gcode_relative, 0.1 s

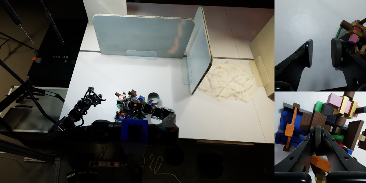R 284 83 181, 37 39 -84, 93 -22 31, 0. L 319 270 238, 67 -19 -72, -10 -98 17, 31. Camera -200 -13 1278, 48 1 -88, 4 -100 1

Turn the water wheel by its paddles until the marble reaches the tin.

T1 G91 G1 X-2.6 Y2.0 Z-3.5 A-1.0 B-1.3 C1.2 S0.0
T2 G91 G1 X0.0 Y0.0 Z0.0 A0.0 B0.0 C0.0 S31.0
